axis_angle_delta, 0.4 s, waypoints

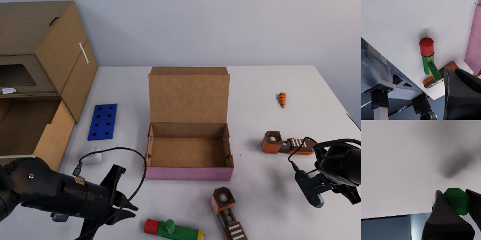R 267 -365 42, 28 -48 -83, 94 30 15, 31. L 161 141 117, 10 -53 -84, 88 -35 32, 6. Camera 10 31 575, 65 1 -76, -1 -100 -1

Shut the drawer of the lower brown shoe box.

right position: 1.6 1.2 2.3; rotation: 0.49 -0.79 -0.37 21.0; gripper: 2.0
left position: 0.8 3.4 -1.2; rotation: 0.50 -0.83 -0.24 19.2; gripper: 0.0
